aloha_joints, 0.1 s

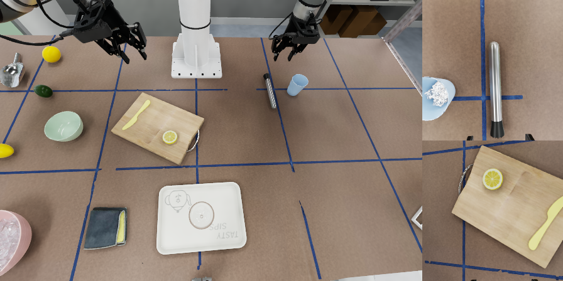R joints 34 -73 136 -99 118 71, 309 -194 282, 0 26 -97, -1 -97 -26, 60. L joints -14 -72 -142 -101 -99 -80, 189 370 179, 1 0 -100, -1 -100 0, 60. Camera 805 6 703, -41 6 -91, 5 100 5
[-0.240, -1.252, -2.486, -1.769, -1.722, -1.398, 0.68, 0.596, -1.274, 2.374, -1.727, 2.059, 1.239, 0.69]

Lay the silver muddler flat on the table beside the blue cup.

done
